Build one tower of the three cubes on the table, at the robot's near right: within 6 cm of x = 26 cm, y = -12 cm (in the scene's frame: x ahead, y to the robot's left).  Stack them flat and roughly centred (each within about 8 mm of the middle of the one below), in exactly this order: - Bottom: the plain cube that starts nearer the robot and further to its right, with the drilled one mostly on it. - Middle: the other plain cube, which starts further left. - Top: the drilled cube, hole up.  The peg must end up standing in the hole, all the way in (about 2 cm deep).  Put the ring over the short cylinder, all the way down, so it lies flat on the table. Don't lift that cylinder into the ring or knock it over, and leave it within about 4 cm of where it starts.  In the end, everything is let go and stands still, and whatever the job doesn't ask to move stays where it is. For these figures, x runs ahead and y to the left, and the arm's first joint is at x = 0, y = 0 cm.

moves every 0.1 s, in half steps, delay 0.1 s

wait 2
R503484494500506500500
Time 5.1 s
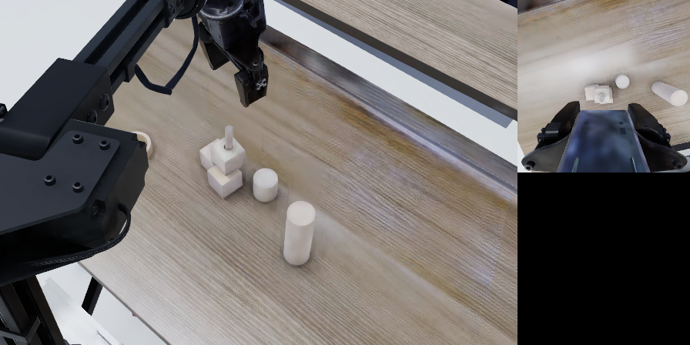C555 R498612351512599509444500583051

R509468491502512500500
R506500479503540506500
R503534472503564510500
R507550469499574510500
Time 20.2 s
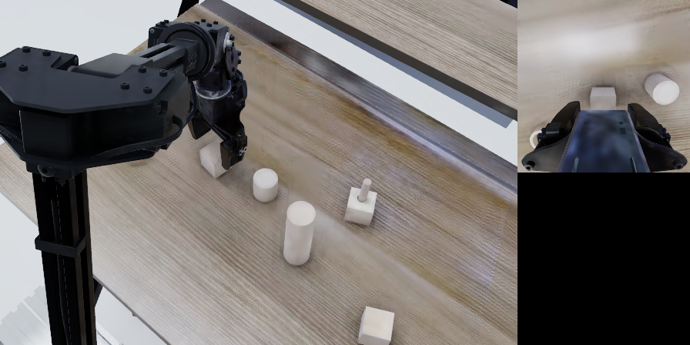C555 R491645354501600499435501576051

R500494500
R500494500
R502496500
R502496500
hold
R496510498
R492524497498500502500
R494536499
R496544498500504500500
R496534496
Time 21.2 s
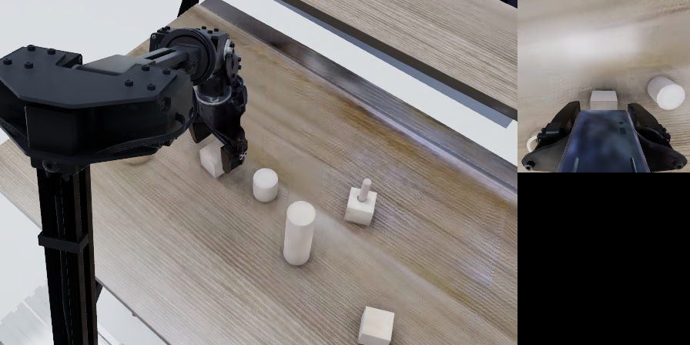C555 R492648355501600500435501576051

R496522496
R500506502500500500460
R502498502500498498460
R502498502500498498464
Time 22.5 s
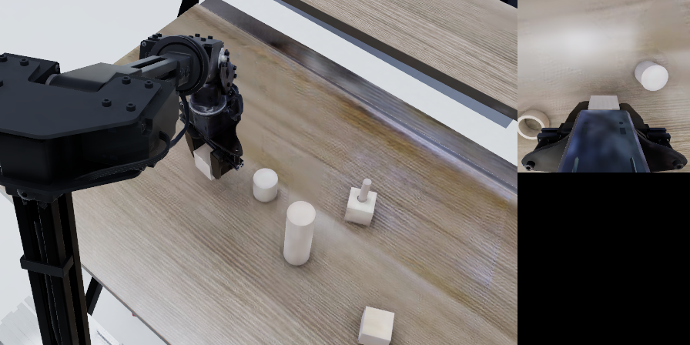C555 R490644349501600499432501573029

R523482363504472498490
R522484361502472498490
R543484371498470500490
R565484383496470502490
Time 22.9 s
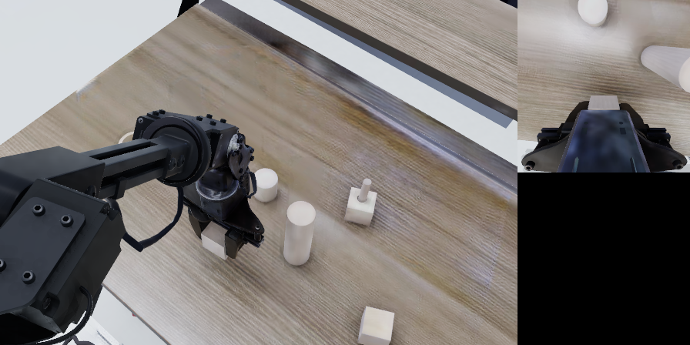C555 R495641319501600500414501552029

R605486419498476502490
R634490452498478502490
R643496466500484502490
R635506466498486502490
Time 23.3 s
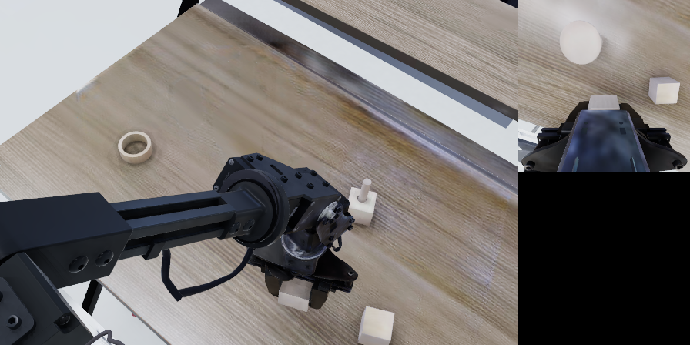C555 R517638305501600500404501529029

R598524476500496500490
R565538489504504496490
R521538492502502500490
R493532491498502504490
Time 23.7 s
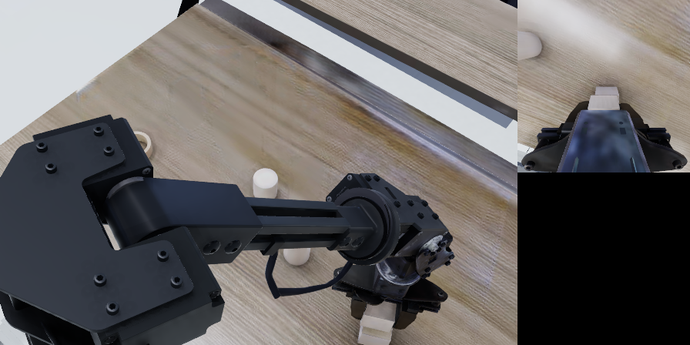C555 R533642301501600500403501525029

R494512497
R498500502498498500490
R498500500
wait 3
R500500498500502500524
R500500498500502500524
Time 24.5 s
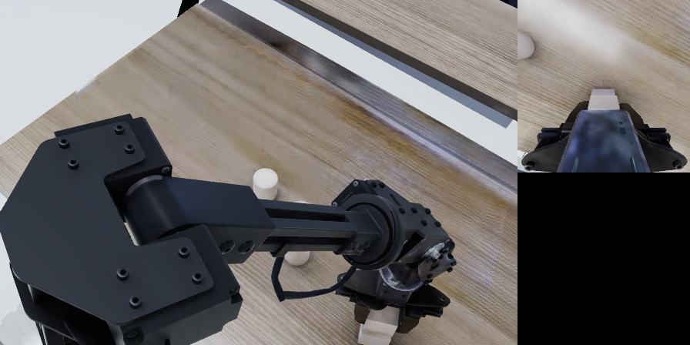C555 R534644301502600500403502525030

R502476500500502498519
R506450501
R503420512488500499500
R505398526480500498500
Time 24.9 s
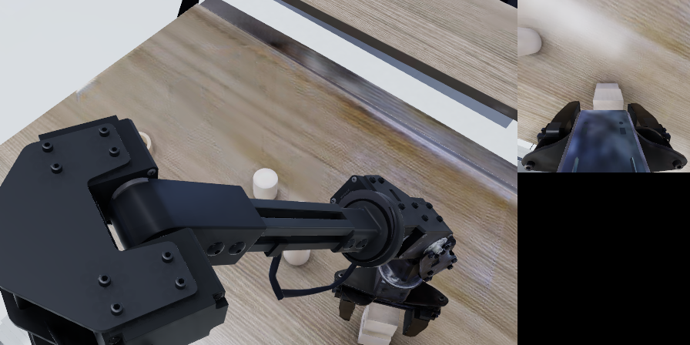C555 R533640300498600496404499527051

R502426560472500503500
R500464584467500509500
R497502611461498512500
R497528627455498511500
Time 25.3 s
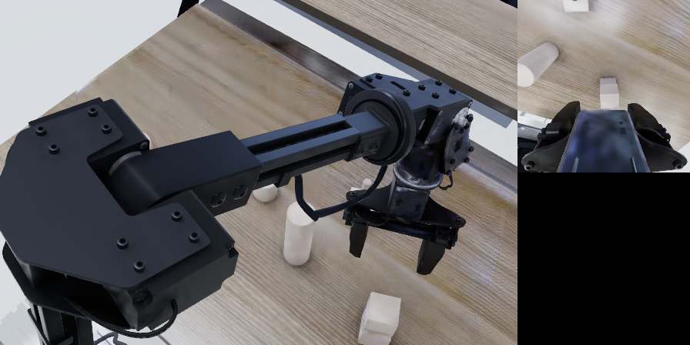C555 R534626311494597476405502530051

R492542623463496510500
R491550613471494511500
R495546575487496507500
R500544544500498502500
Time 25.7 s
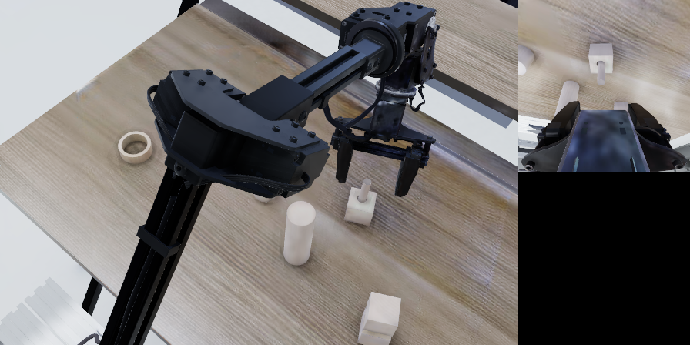C555 R533633334487588454404501527051

R503518514
R508498501
R506496499
R502496502
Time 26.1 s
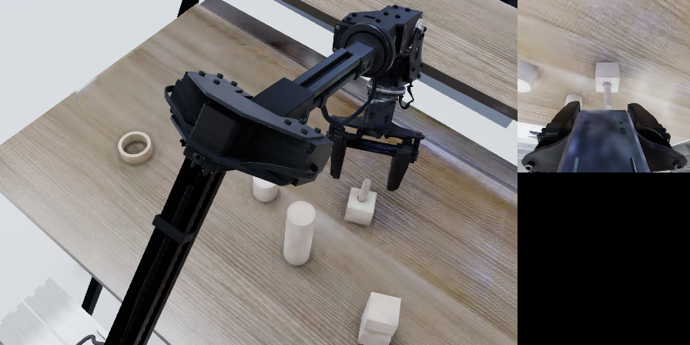C555 R533637337488587452403500526051

R504496502
R504496502
R502496502
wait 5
R504520496500502498500
R505540491
R503558492500504500500
R499578490498506504500
R497564492
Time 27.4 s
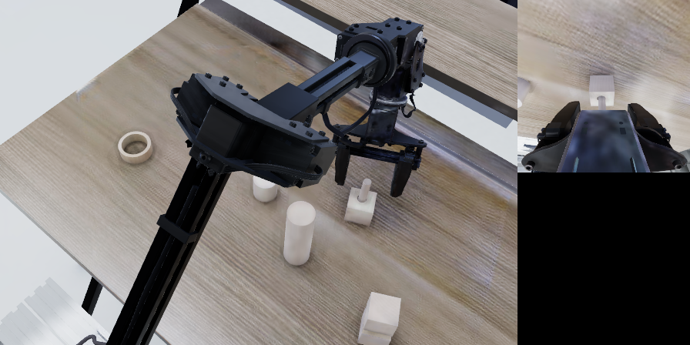C555 R535641338490589456404503527051

R495540494
R496514498498500500460
R496498502500498500460
R496496500500498500464
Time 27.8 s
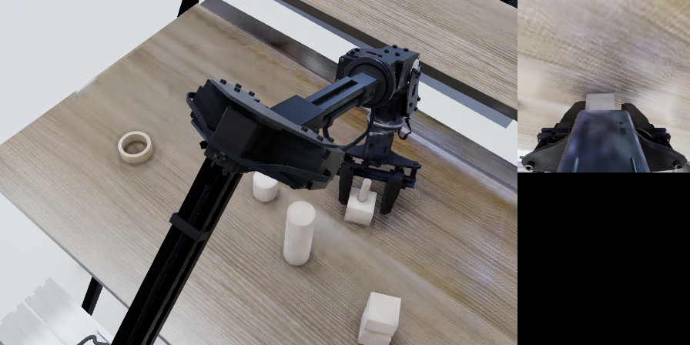C555 R535650337489589455404502528034

R496500500498498500471
R496502498498500500471
R496504498498500502471
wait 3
R502472502502500500490
R507444505504498498490
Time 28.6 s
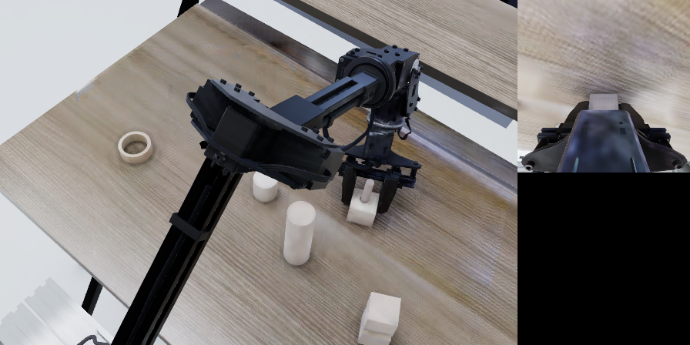C555 R535650337489589455404502528030

R505438469
R505442433502496498490
R504442397502496498490
R508444375502496496490
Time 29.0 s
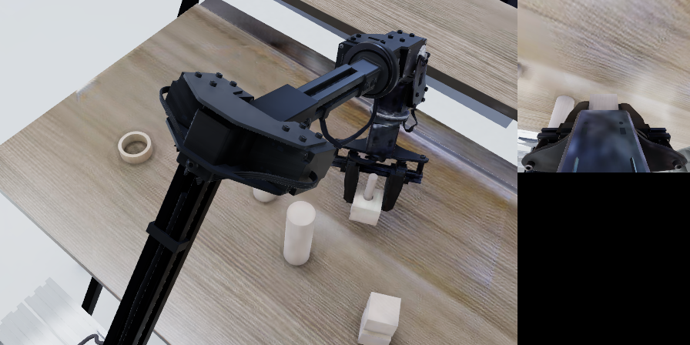C555 R534639330489589455403501525030

R503450371
R500458379500498496490
R498490418
R497516452502502500490
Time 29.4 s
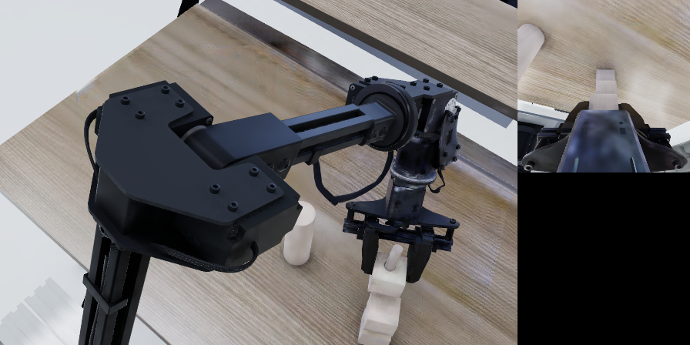C555 R535631306492589455403502523030

R498530480498504502490
R497530494496504502490
R498516502
R498502504
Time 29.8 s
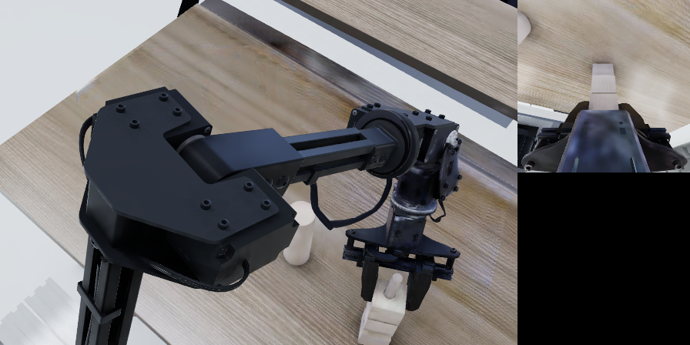C555 R534635302491589455403502523030

hold
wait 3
R500502500500500500523
R500500500500500500523
R502474502502500500518
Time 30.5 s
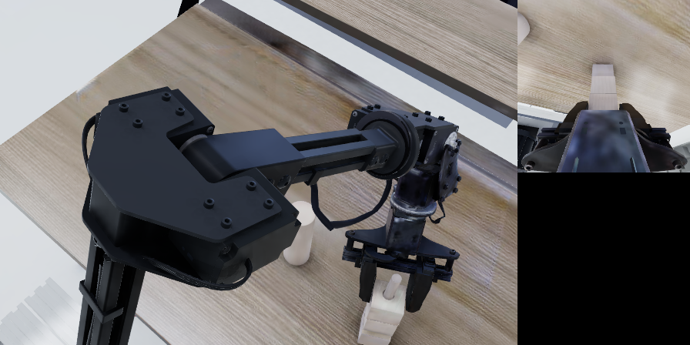C555 R534635302491589455403502524033

R504448504502498498500
R497414506504494498500
R489384515510492499500
R467404533512494497500
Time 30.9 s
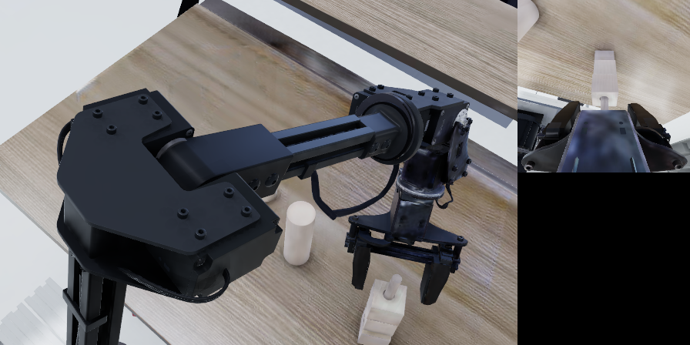C555 R534625302489588454403501524051

R445436550514494495500
R417492571514486497500
R401536580516482496500
R396558585514478501500
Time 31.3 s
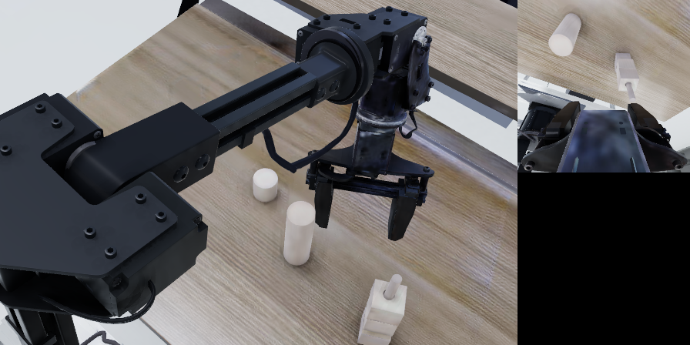C555 R523616312494592461402502519051

R396560583511476505500
R396554585512476503500
R396554585512476501500
R397546593516476500500
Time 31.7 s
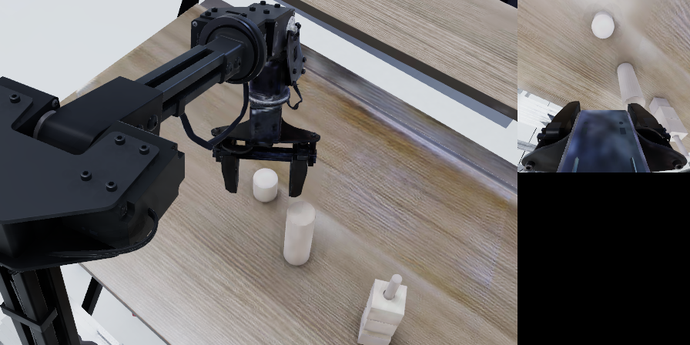C555 R502627330499596470400501506051

R397540599520478500500
R395542595518480498500
R392544589514482501500
R395546579508484501500
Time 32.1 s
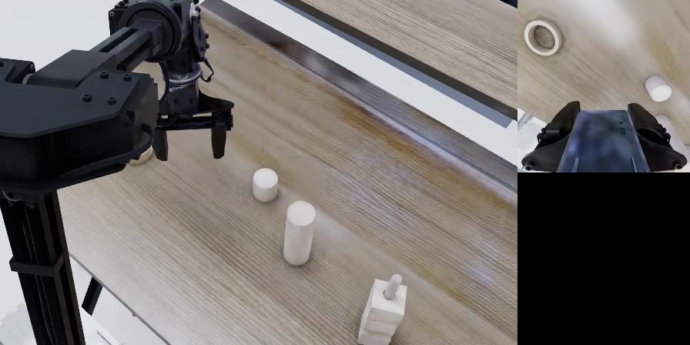C555 R482636348503598481400501493051

R404544570504488502500
R432532547500492502500
R458518524496496500500
R487504509
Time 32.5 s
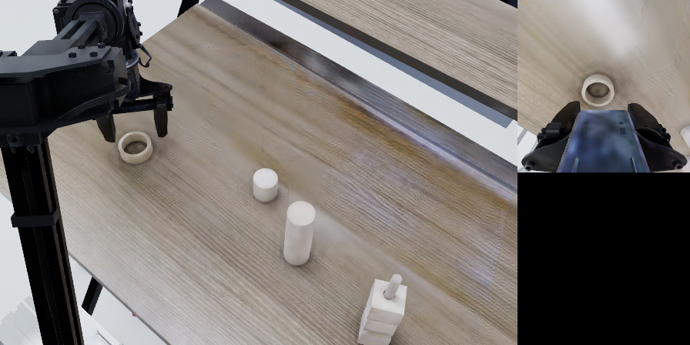C555 R466644360504599483401501486051

R504496502
R506496499
R500496500
R500496500
R500496500
R500496500
R500494500
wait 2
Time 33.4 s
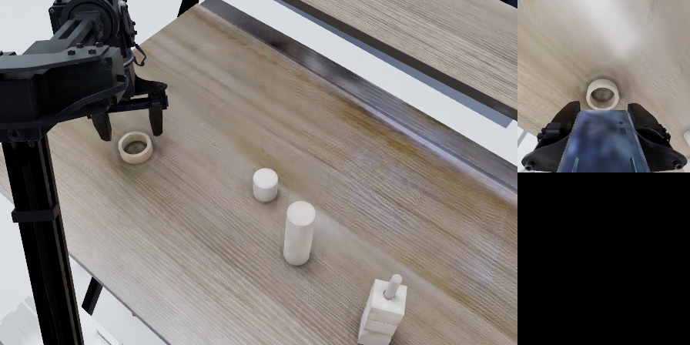C555 R466644361504598482401501486051

hold
R500514498
R499530494
R495542494
R492552497
R496544496
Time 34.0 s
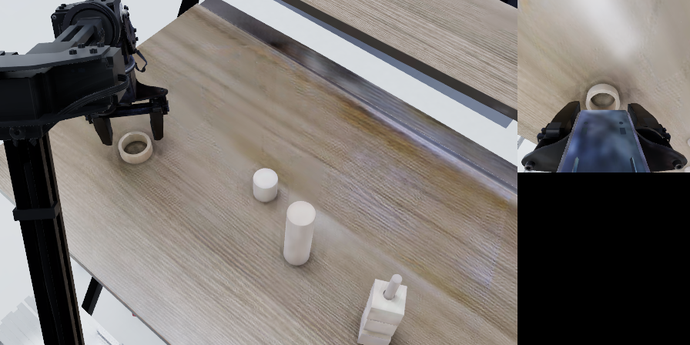C555 R465648361503599484401501486051

R498528498
R500512500
R500506500
R504502502502500500460
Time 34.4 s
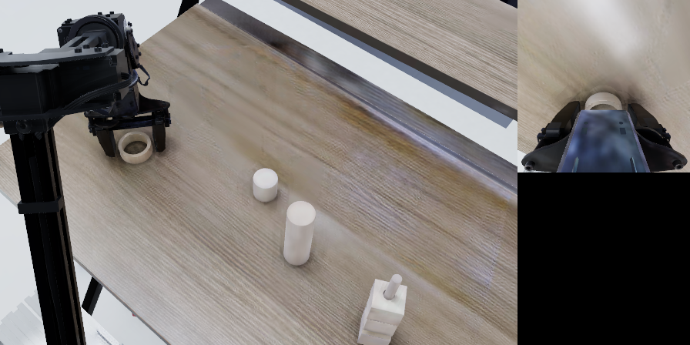C555 R465652360503598483401501486051

R506498503502500500460
R504498502502500500461
R502500502502500500461
R500500502502500500461
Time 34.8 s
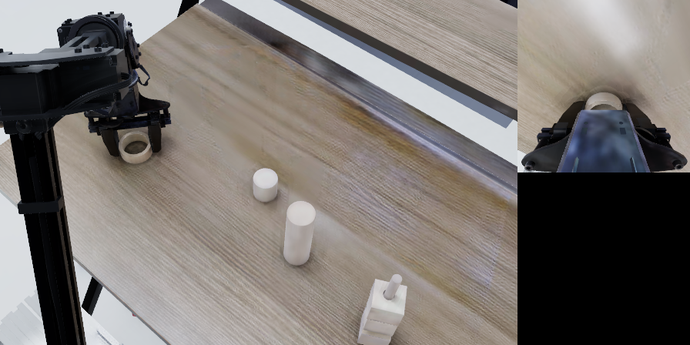C555 R465652360503598483401501486040

hold
R500476504
R501450510504500500490
R527450493508510497490
R554458479514518497490
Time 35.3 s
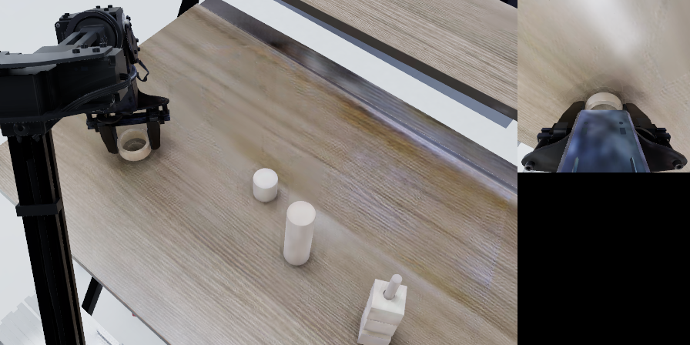C555 R465650360504598481401501486040

R585466463524536496490
R612472455530550495490
R619472448532556495490
R619474446534560497490
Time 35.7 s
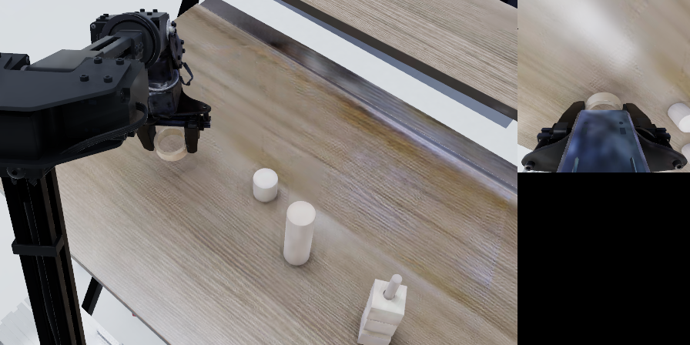C555 R481642353502600498401503513040

R609486445526544497490
R601494448518530496490
R567514463506516499490
R536530476498506500490
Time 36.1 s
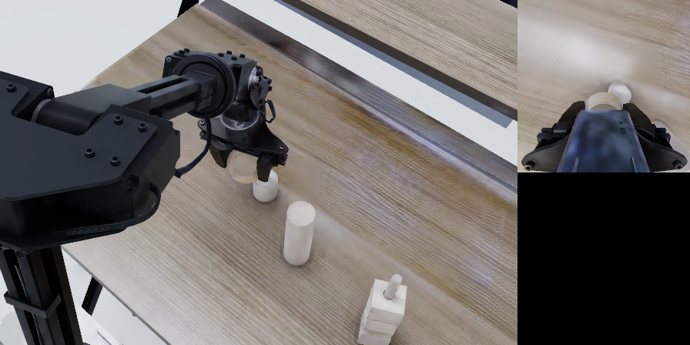C555 R502640343507599513408501540040

R513520491
R500504498
hold
hold
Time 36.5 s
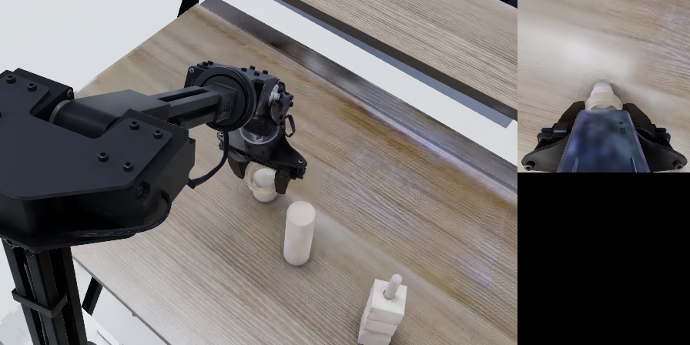C555 R505642342507599513409501542040

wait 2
R499508510502504500490
R498514518504508502490
R500514516
R501510512
R501504512500500500490
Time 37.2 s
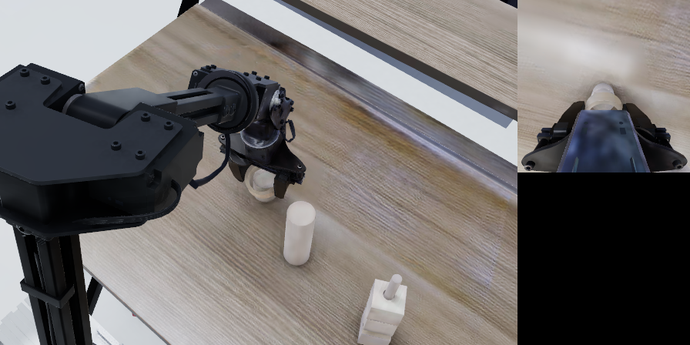C555 R505644342506599512410500544040

R501504508498500502490
R501504506490498503490
R503506506484496504490
R506512501475500509490
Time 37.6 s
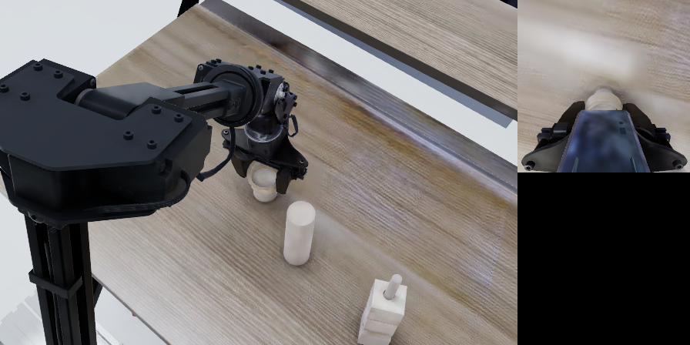C555 R506645344504599509411500545040

R510516497469502513490
R508522499471502513490
R506526501473500511490
R502528504483500508490
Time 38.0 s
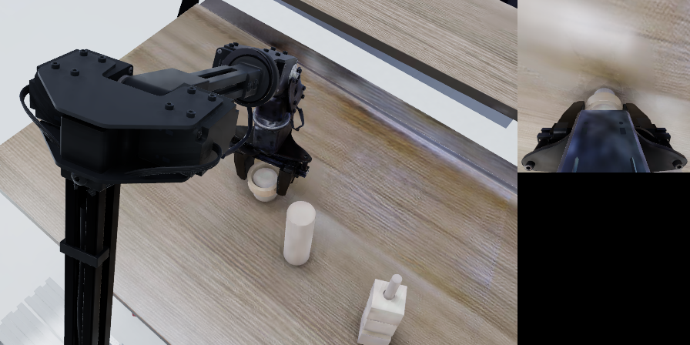C555 R506648344495599490410500544040

R502528504490500503490
R500524498
R499522492
R498508498500498500490
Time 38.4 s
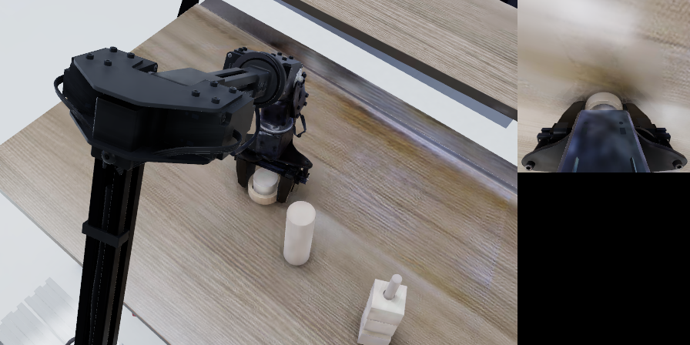C555 R506652345493598483410501544040

R499498506
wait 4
R500502498502500500514
R500502498500500500512
R503474508502500498510
R505450510504500498500
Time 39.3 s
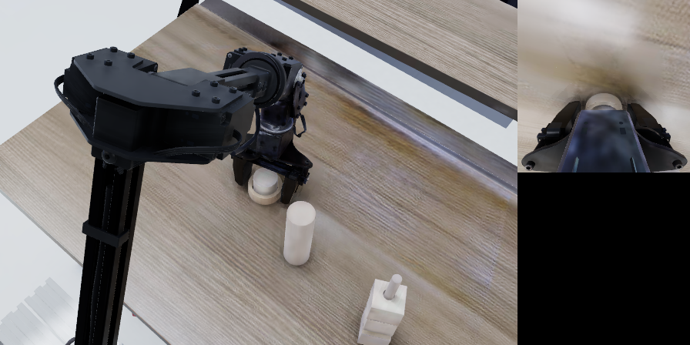C555 R506652345493598484410501544050

R504426504
R504408502504502496500
R502428500
R502450502
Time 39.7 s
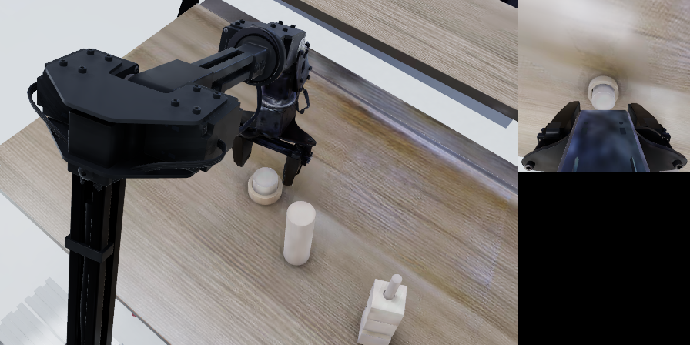C555 R506641345493598484411501545051

R502482500500500500500
R500498500
hold
hold
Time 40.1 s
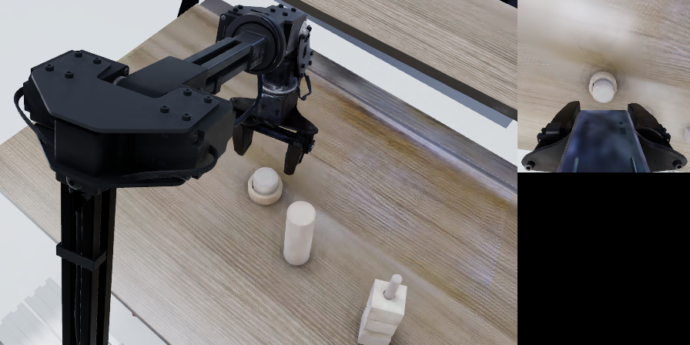C555 R507637345493599484411501545051

R500496498
hold
hold
hold
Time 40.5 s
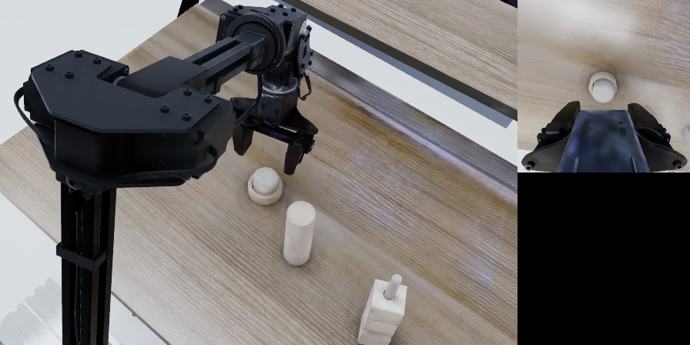C555 R507637345493599484411501545051

hold
hold
hold
hold
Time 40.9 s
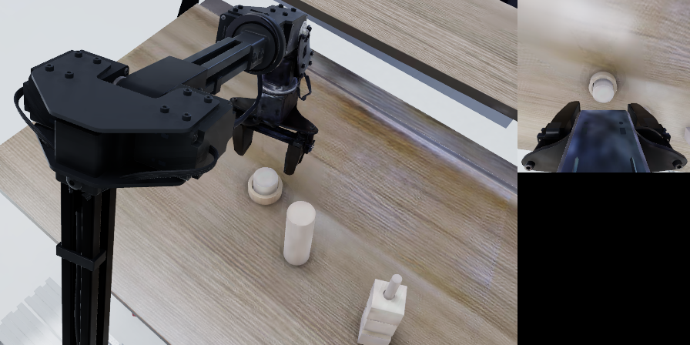C555 R507637345493599484411501545051

hold
hold
hold
hold
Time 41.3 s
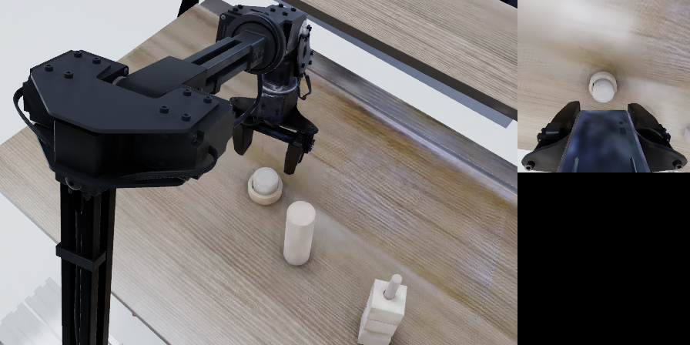C555 R507637345493599484411501545051

done
